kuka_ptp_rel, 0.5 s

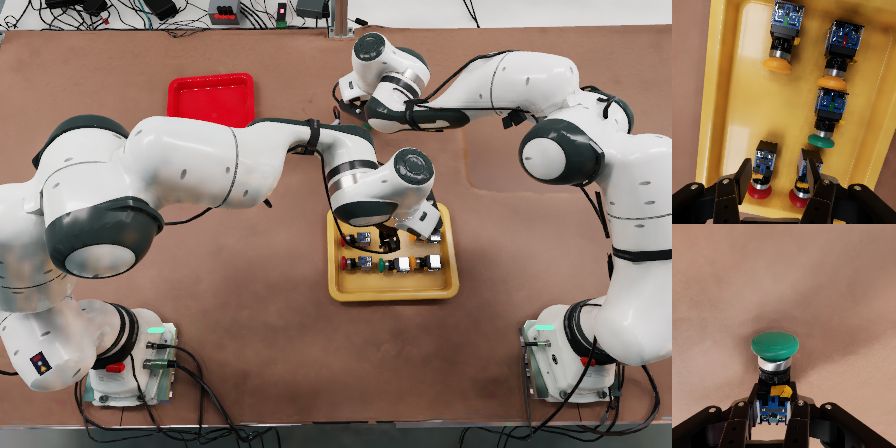R joints 24 56 19 -71 -40 127 -88, 644 -99 30, 23 -14 -96, 53 85 1, 31. L joints -54 31 -19 -101 15 128 -3, 224 -79 109, -1 5 -100, -98 -22 0, 56. Camera -93 27 1032, 35 0 -94, -1 -100 -1

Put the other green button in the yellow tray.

R: PTP_REL {A1 -5.66, A2 -22.08, A3 2.34, A4 -28.97, A5 4.67, A6 3.86, A7 17.24}
R: GRIP(0.1)
L: PTP_REL {A1 5.28, A2 -8.47, A3 7.10, A4 -11.32, A5 -1.79, A6 0.10, A7 -13.42}
L: GRIP(55.6)
